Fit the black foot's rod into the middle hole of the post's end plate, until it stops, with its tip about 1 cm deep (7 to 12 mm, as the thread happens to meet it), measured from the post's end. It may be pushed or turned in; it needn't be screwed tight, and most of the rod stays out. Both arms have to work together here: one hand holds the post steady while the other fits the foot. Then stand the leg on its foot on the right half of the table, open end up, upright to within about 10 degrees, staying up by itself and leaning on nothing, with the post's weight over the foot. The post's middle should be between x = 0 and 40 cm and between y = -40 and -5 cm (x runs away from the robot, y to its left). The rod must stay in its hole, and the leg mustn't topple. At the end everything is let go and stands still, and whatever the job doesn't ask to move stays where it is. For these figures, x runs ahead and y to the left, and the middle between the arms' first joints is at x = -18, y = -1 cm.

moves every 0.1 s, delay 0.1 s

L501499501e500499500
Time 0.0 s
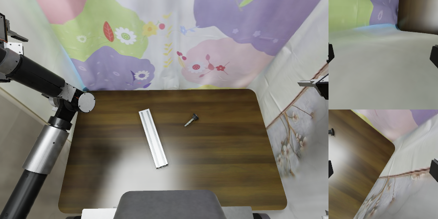C561 R596591326497581558578465553082e560529201 L403595341499583556501556417082e440610315

R501502500 L500495503499500500500e499496500
R501502500 L502492506498501501500e499493500
L504489509497501501500e500490499
L507487511496501501500e501487499
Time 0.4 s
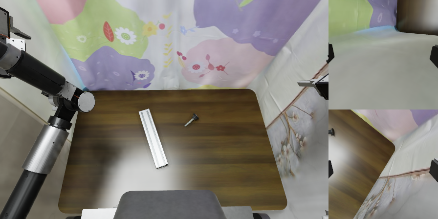C561 R596591326497581558578465553082e560529201 L404593344500585553498553415082e441609314

L510485514495502502500e501485498
L513484516494504502500e501483497
L516484516494504502500e501481497
L518483516493504503500e502479496
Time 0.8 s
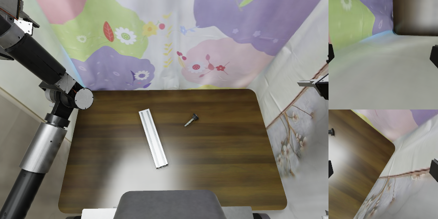C561 R596591326497581558578465553082e560529201 L411588350501589545492545411082e442602313

L521483516492505504500e502477495
L524485515491505504500e502476494
L526486513491504504500e502475493
L528488511491504504500e503475492
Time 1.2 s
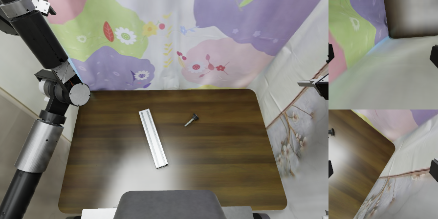C561 R596591326497581558578465553082e560529201 L422582357499595532482531407082e443593311

L529490508490505505500e503474491
L530493505490505506500e502474490
L530495502490504506500e503475489
L530498498490504507500e503475488
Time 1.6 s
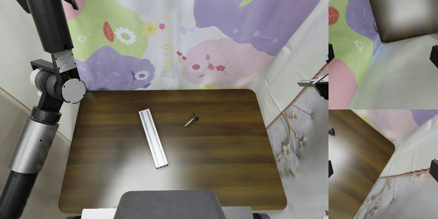C561 R596591326497581558578465553082e560529201 L436580361494598516473514405082e445583307

L529501494490503507500e503476488
L526502491490502507500e502476487
L524504489491503507500e501477487
L522505486491502507500e502479487
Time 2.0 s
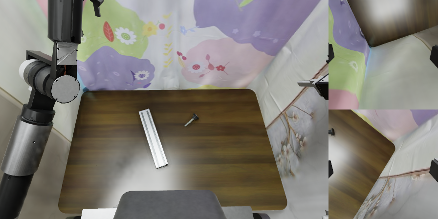C561 R596591326497581558578465553082e560529201 L449582358484599500467495406082e447573301

L519507484492501508500e501480487
L515507483493501508500e502483488
L515508482493501506500e501484489
L510507482493501506500e502486490
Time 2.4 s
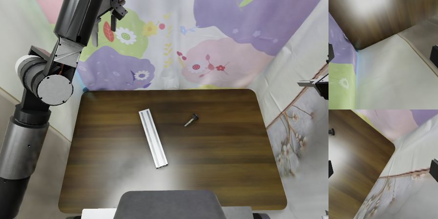C561 R596591326497581558578465553082e560529201 L458587351473595487466478409082e448566296

L508507484494501505500e502486489
L506505487496500505500e504485488
L501502490498499505500e508490488
L497500494500498505500e501492493
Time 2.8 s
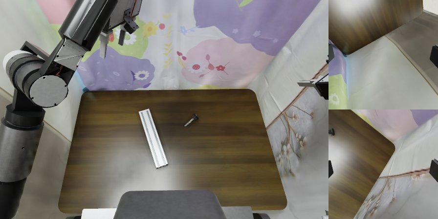C561 R596591326497581558578465553082e560529201 L463591343466592479466467412082e449562293

L499499496e499496497
L498498500e500500500
L497496502e501503502
L498497502e502504502
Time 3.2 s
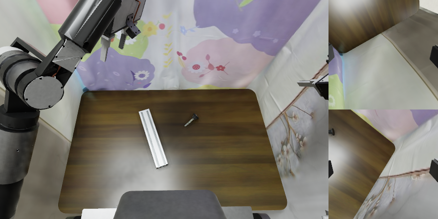C561 R596591326497581558578465553082e560529201 L463591342463590478467465412082e449559290

L498498502
L497497502
L499499501
hold
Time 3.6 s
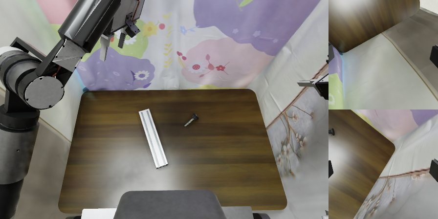C561 R596591326497581558578465553082e560529201 L463591342463590478467465412082e449559290

Le502504502
Le502505503
L500502502e502504503
L501508506500501500500e501504503
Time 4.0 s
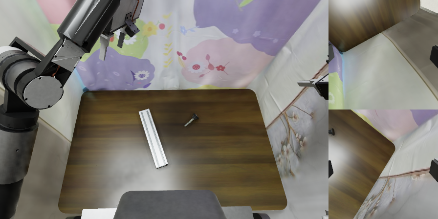C561 R596591326497581558578465553082e560529201 L463591342463590478468466412082e449559290

L501517512500503499500e498503503
L503527517501505499500e496500503
L503533520501507500500e495500503
L503540522501508499500e495501505
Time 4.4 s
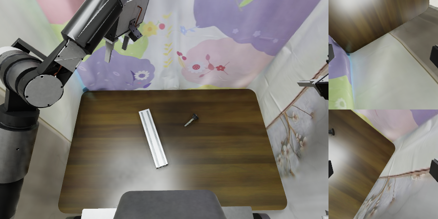C561 R596591326497581558578465553082e560529201 L464600349463591482463468413082e448560292

L505549523501509498500e492500505
L505554521501511498500e492501505
L506559519500512497500e492501505
L507562515500513496500e492502506
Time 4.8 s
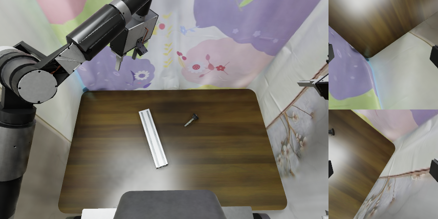C561 R596591326497581558578465553082e560529201 L466622359464593490449471419082e445560294

L508565510500513496500e490500506
L509566503500514495500e490501506
L510567497499515494500e489500506
L510565490499515494500e490502506
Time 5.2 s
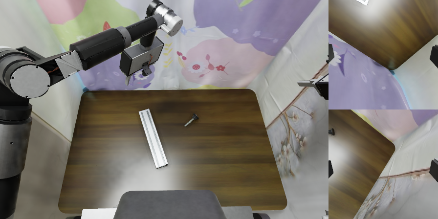C561 R596591326497581558578465553082e560529201 L470651363470596498431477431082e441560296

L512562484499514493500e490501506
L513558477498514492500e491502506
L513553473497514492500e491502505
L512546470497513492500e492502505
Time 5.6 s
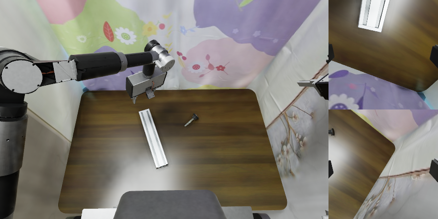C561 R596591326497581558578465553082e560529201 L476677356482598502416486448082e436561298

L512540468498511492500e492501504
L511533469498509493500e493501504
L509527471498508493500e494501503
L507520475498507494500e495500502
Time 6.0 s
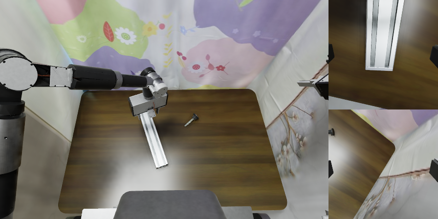C561 R596591326497581558578465553082e560529201 L481694344494600501408495461082e433561300

L505513481498505496500e496501502
L504507489499503498500e498501501
L502502496e499500500
hold
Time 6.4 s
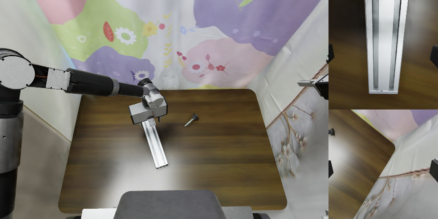C561 R596591326497581558578465553082e560529201 L483699338499600499406499467082e432562301

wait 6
R497501503e500500501
R489503512503499501500e499499505
R479507524505497503500e499498510
R471510533506496504500e499496516
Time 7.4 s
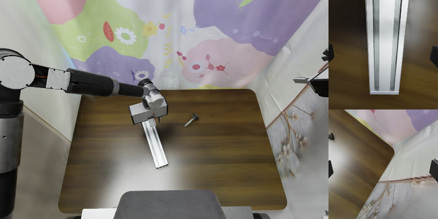C561 R592592330495579561578465552082e560528203 L483699337499600499406499467082e432562301

R464513539508497506500e498496519
R459517543509498507500e498496522
R457521544509500508500e498496526
R458525542509503509500e497497529
